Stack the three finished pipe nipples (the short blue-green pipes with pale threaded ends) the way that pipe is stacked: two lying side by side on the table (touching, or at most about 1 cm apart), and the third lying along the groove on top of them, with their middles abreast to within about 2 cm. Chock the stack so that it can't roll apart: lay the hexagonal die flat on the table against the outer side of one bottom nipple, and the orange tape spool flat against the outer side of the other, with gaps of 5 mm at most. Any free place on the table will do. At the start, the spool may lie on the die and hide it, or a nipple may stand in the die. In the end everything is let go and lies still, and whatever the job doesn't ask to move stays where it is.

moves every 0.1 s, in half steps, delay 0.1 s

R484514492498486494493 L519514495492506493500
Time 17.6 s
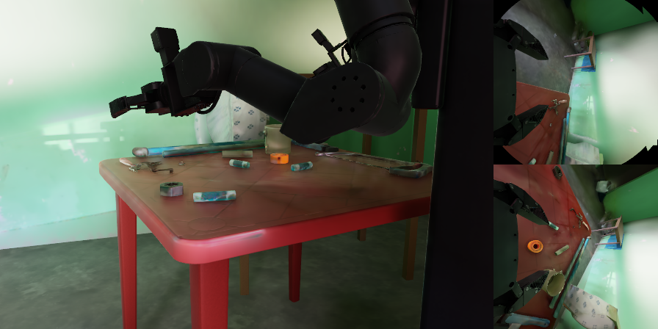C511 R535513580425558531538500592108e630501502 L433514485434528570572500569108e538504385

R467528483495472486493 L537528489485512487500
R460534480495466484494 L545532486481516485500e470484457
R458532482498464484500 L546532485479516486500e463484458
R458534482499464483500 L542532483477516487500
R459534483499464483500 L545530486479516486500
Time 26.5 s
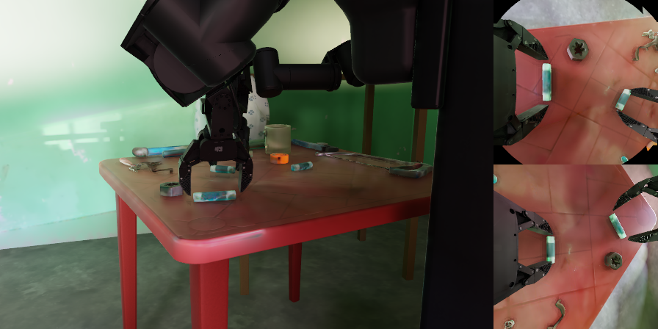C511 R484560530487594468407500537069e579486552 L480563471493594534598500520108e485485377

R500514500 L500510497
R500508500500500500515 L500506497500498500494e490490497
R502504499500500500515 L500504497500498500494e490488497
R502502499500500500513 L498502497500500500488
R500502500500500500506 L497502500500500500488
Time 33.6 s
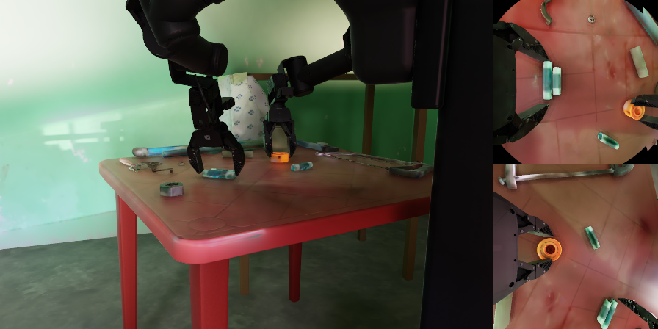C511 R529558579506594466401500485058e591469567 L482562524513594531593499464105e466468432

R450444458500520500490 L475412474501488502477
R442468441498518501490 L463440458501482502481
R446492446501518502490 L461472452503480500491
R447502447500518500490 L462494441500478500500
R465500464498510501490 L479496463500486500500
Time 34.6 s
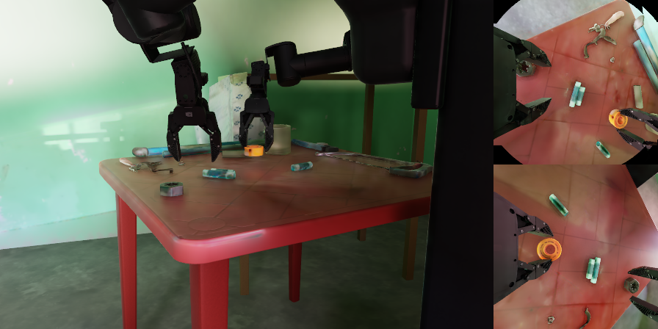C511 R506551559495594467401501515058e594472566 L467547504502594534600500493082e462467409

R454502460500516500490 L471494452500482500500e494478449
R446500446498516501490 L456496443500478503500
R462500461498510501490 L476496463500486500500
R471502469498508501490 L483496471500490500500
R472502473500510500490 L482496473500490500500
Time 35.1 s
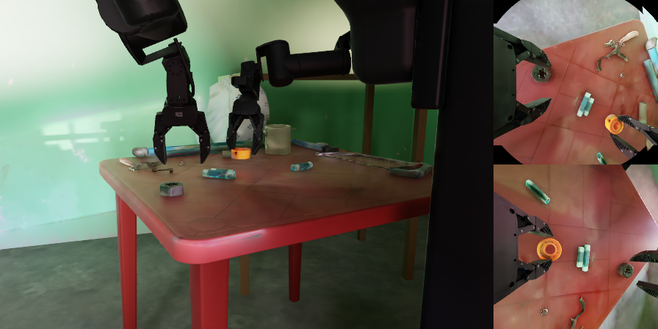C511 R497551551491594468404500527058e589476564 L460547493498594534600500507082e461465399

R474500469498508501490 L482498473500490500500
R478500474498506501490 L487498480500492500500
R483500481 L489498483500492500500
R485500484500504500490 L490498487503494500500
R487498487e491512489 L491498489503496500500e499488486
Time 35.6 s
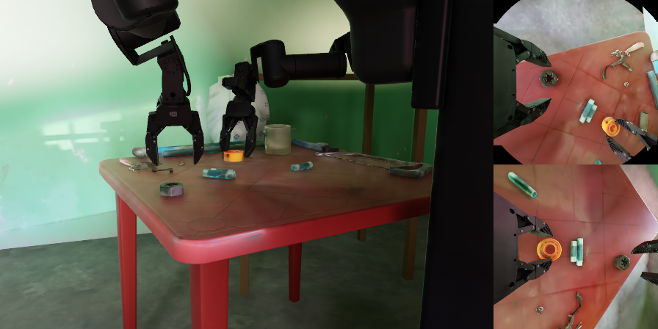C511 R492552546489594468406500534058e585478561 L457546487495594534599500515082e462464394

R487498487500504500490e494512489 L493498488500496500500e497486490
R486498485 L491498489
R487498487498504501490 L491496492500496500500
R490496493 L494498492
R495496496 L496498498
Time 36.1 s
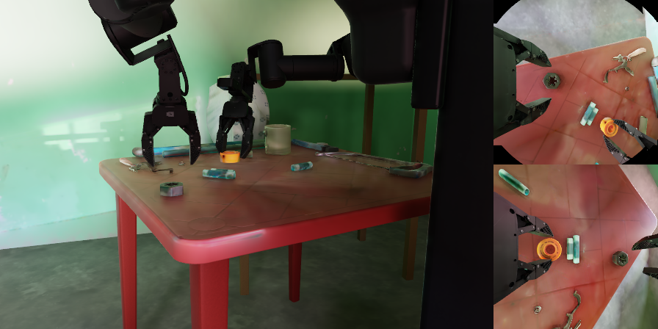C511 R489552543488594468407501537058e583480559 L455546485495594534598499518082e462462391

R496496498
R497496500
R497496500
R497496500
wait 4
R500512493 L496528501500502500500
R499524488 L494556502500504500500
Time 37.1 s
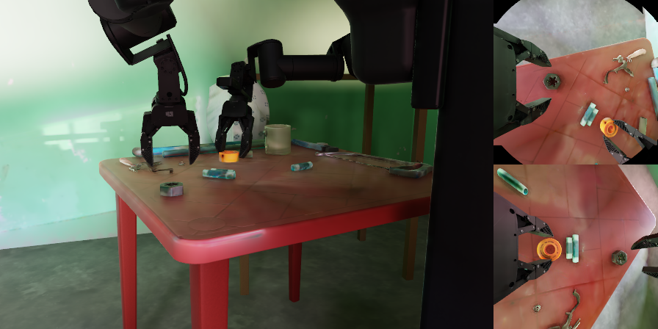C511 R488552543487594468407500537058e583480559 L454546485494594534598499518082e462462391

R502532486 L502568496
R505532486 L506562495
R503528488 L504544495
R503526490 L505532494
R502522493 L502520496
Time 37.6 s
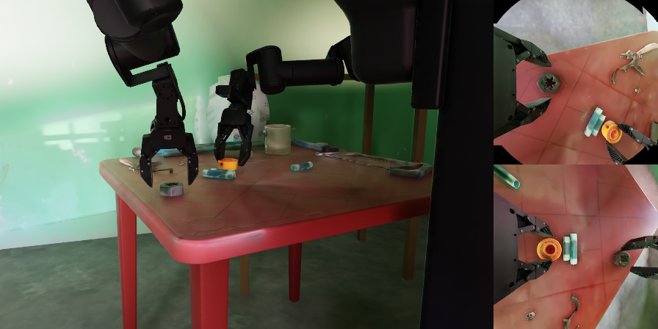C511 R488558540487594468407500537058e582482557 L454558485495594535599499517082e463466392

R504518495 L505514496
R502512496500500500515 L503506498498502501460
R502506499500500500515 L503504498498502501460
R503504500500500500513 L503504498500500500460
R503504500502500499505 L500502497500500500460
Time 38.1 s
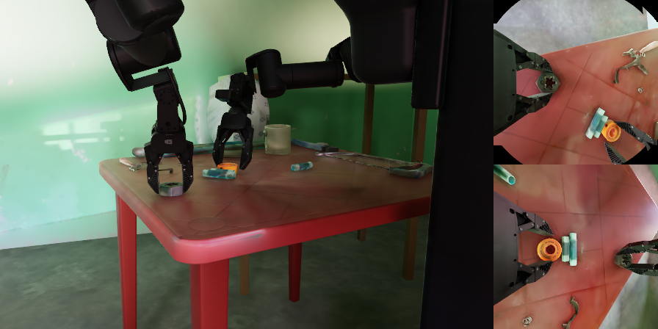C511 R488560539487594468407500537066e582483556 L454560485495594534599500516055e464467393

R503504500 L500502497500500500460
R503502498 L500502497500500500460
L500502497499500498460
hold
R501472502500500500505 L500488497
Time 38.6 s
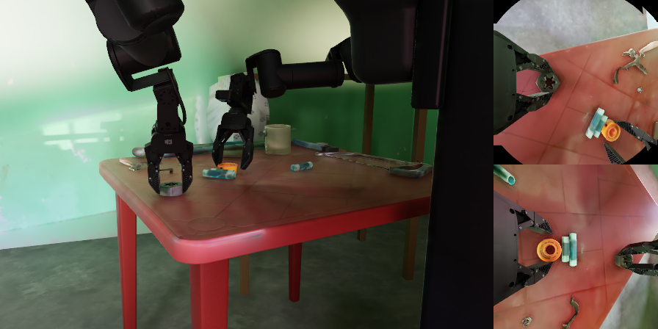C511 R488560539487594469407500537070e582483556 L454560485495594535599500516052e464467393

R501442502500500500505 L500474497
R513428507501490502529 L499464506
R530430513501482502527 L498458517
R529450515501484502520 L499466516
R542474516501478502508 L504466522
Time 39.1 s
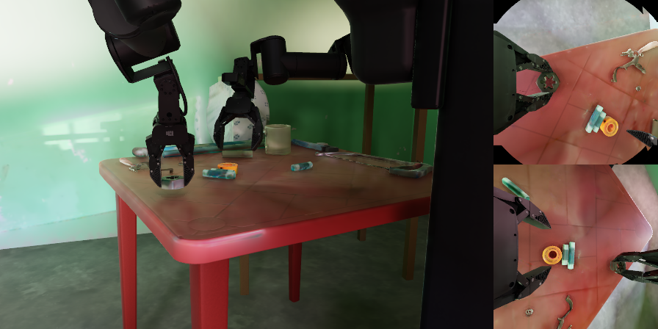C511 R493548539491594467404501529096e586479561 L455556485496594533599499516052e463465393

R562492515500468500500 L512460529e499506516
R551502517500478500500 L512466529e498506514
R551504514500478500500 L518480534
R564504511500468500500 L526492538
R552504516502478499500 L522492536
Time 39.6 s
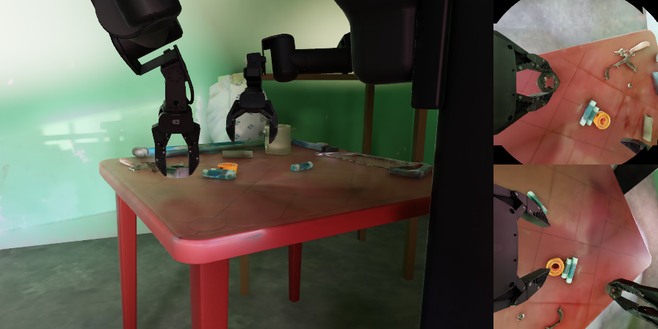C511 R505546541498594465400499505101e593474565 L459550489495594533599500516052e463466396

R554504514502478499500 L522496536
R567504512500468500500 L526498541
R553504513500478497500 L528498537
R554504514500478497500 L524500535503502500490
R564502511500468500500 L528502539
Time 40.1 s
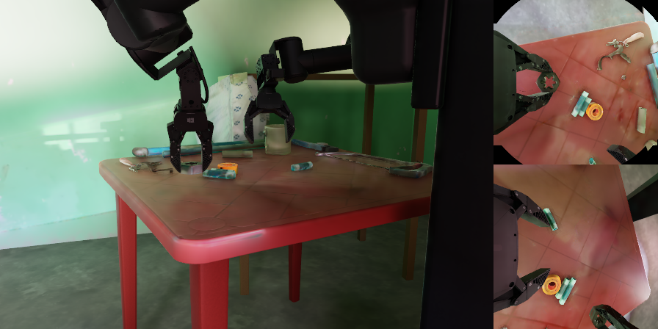C511 R518546544506594466402500482101e600470567 L465550497495594533599500516052e463470404

R551504517502478499500 L530500535
R547504512502480499500 L524500532
R553504510500476500500 L521500531
R554504514500478497500 L528500537
R533504510500488497500 L515498523
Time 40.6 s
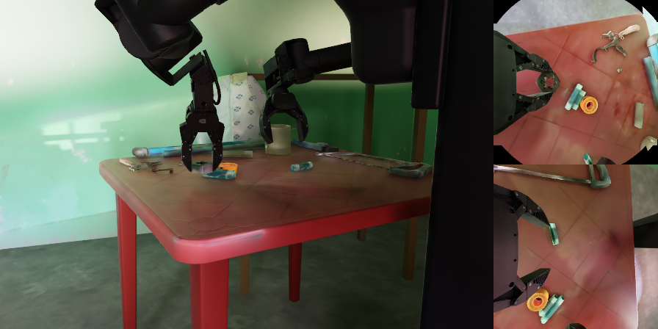C511 R530546546512594468408499461101e604467568 L471551504495594534599500515052e464473410

R525502506500490500500e506482508 L512498519
R526500508500488500500e506480508 L512498519
R526500511502488499500 L513498520
R519500508502490499500 L511498517
R518500507502492499500 L509496516
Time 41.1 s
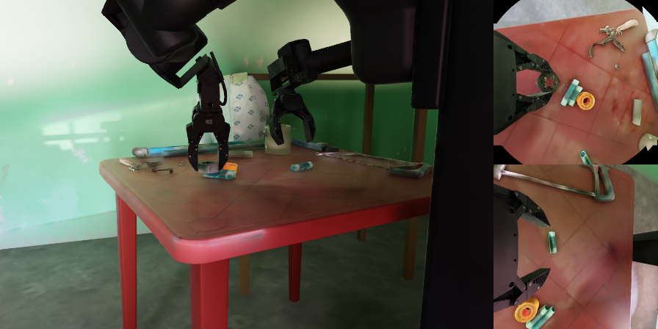C511 R537547547517594470413500451101e606464570 L474552508495594534599500515052e465474414

R515500506501494502500 L508496514
R515500506501494502500 L508498514
R516500505500494500500 L508498514
R515500503500494500500 L508496514
R511502504 L506496511
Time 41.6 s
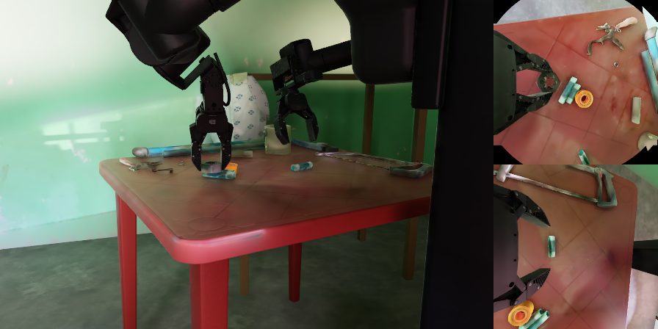C511 R541547548518594471416499445101e607463570 L476552510495594534599500515052e466475416

R505502504 L500496507
L500496507
L500496507
L500496507
L501496504
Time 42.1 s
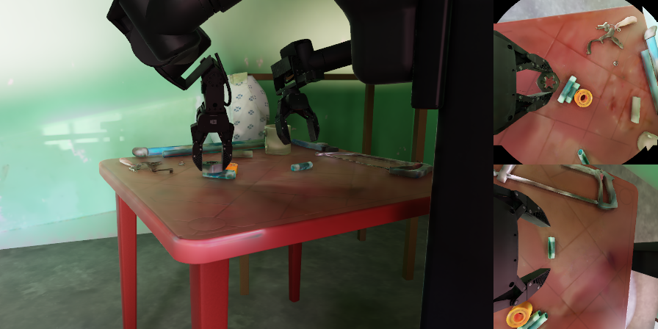C511 R542547548519594472417499444101e607463570 L477552511495594534599500515052e466475417

L500496503
L500496503
L500496503
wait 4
R501522502 L499514511
R502544503 L500528523
R503552498 L503536518
R502548496 L504538509
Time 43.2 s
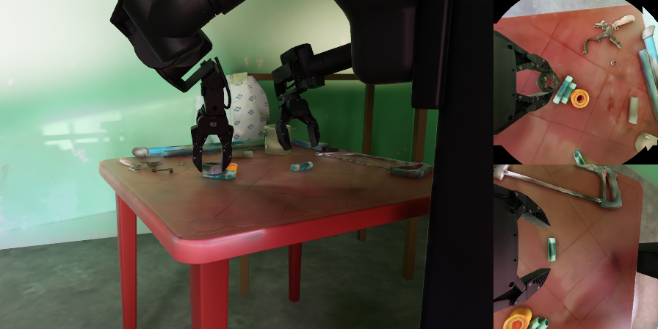C511 R542552549518594472417500444101e606465569 L476555515495593535599500515052e467476419

R499538496 L503534500
R499532496 L503526498
R498524497 L504516502
R498518497 L506510505
R496510495 L508508507
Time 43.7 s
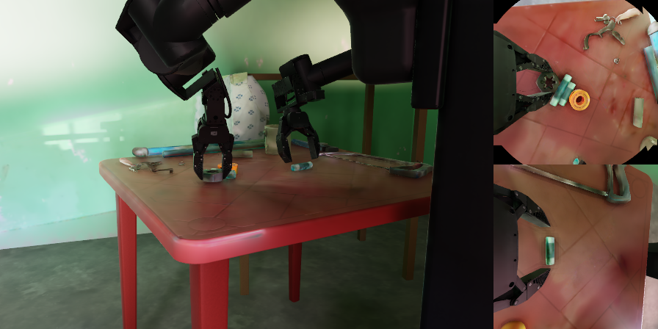C511 R543561550519594472417500444101e604468568 L476560516495594535599500515052e468477422

R496504495 L505506506
R496502495500500500460 L502506503497502500514
R498500497500500500460 L502504499497502500509
R498500497500500500460 L500502497498500501508
R496500495500500500460 L500506493
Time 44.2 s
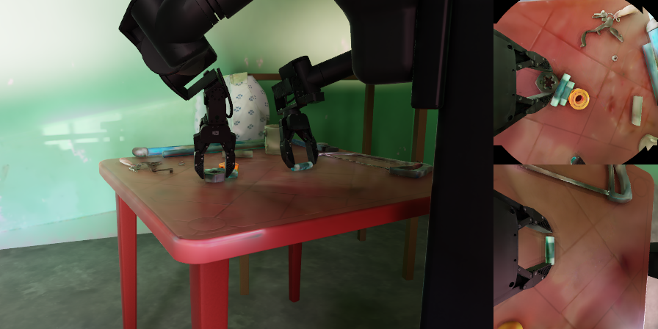C511 R543562549519594472417500444074e604469568 L477560518495594535599500515059e469477424

R498500497500500500460 L502506493
R499500498500498500460 L504506495
R500500500500500500460 L501506494
R500472500 L501492494
R498442501 L500476497
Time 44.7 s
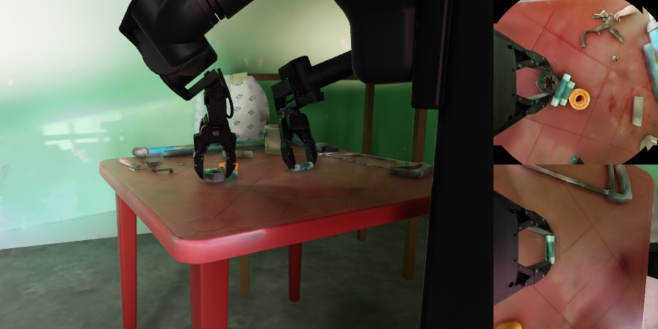C511 R543561549519594472417500444071e604469568 L478560518495594534599500515060e469477424

R473436501501510502490 L498466501
R449444499501522502490 L495464504
R456462496501518502490 L494476502
R448480494501522502490 L494470495501500502526
R434492490500532500490 L492460486500500500526
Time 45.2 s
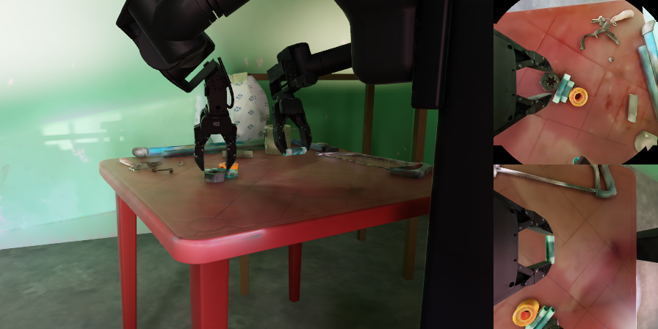C511 R537550547517594470412501453071e605465569 L478554518495594534599499515060e468476424

R446494488500522503490 L491466492500500500520
R446494488500522503490 L488464491501500502529
R432494489500530503490 L492458486501500502523
R445494487500522503490 L490466490501500502517
R446494488500524503490 L488474481501500502507
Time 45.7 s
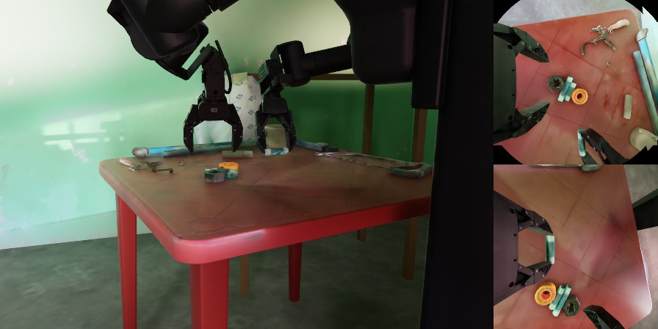C511 R522550545509594467403501477071e601469568 L477546514496594533599499515100e465473420

R432494489500532500490 L486476465
R445494487498522501490 L485480471
R445492487500522503490 L487480473
R433494491501532502490 L488476464e485474461
R445492487500522503490 L485480471e486474468
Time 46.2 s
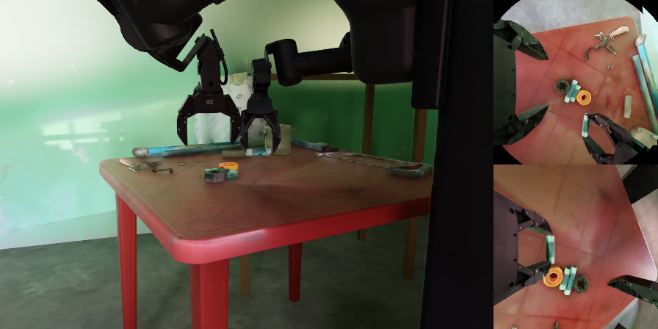C511 R508550542500594466400501503071e594473566 L475540506496594534599499515107e463470413

R446492488500520503490 L488482474
R442494494501526502490 L491484472
R443492488500524503490 L487484473
R466494496500512503490 L492488486
R472494496500510503490 L494488489
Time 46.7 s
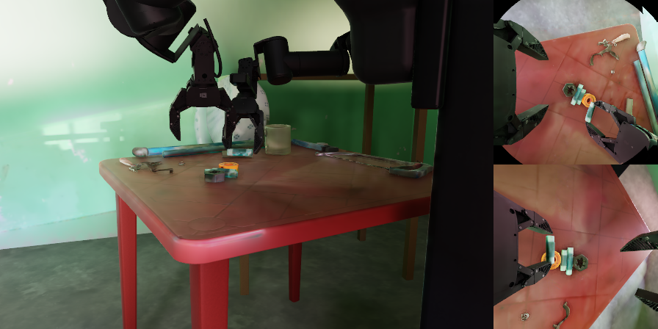C511 R496549539493594467403501522071e587477562 L472537499495594534599500515107e461466406

R470496500501512502490 L495488486
R469494496500512500490 L492490486
R474494499500510500490 L494492489e493480485
R480496500501508502490 L496492491e493480488
R481496502501508502490 L494492492
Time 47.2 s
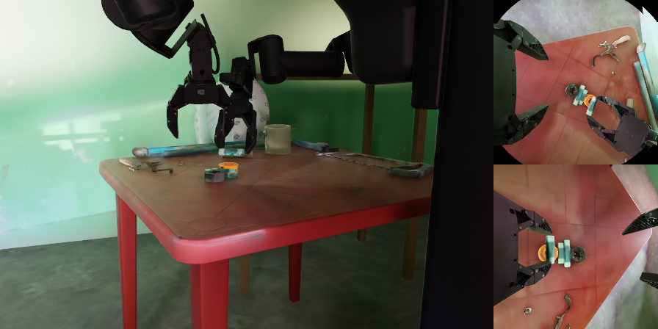C511 R490549538490594468405501531071e583478561 L471535496495594534599500515107e460464403

R482496499500506503490 L497494492
R482494499500506503490 L497494492
R483496501500508500490 L497494492
R487496500 L498494497
R491496502 L497496500
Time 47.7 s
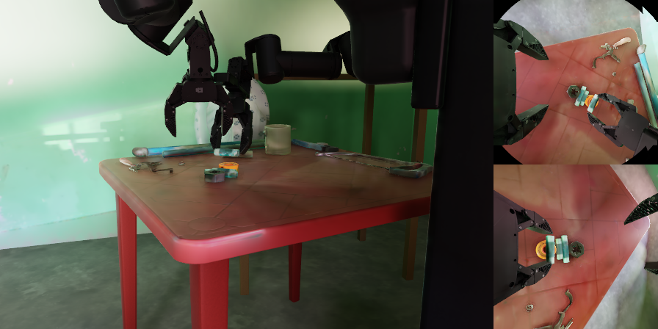C511 R487549537488594468407501537071e581479559 L470534494495594534599500515107e460462401

R496496505
R498496504
R497496502
R497496502
R498498501
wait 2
R494508479500494500490
R490518457500490500490
R491532452500490500490
R494538462500492500490
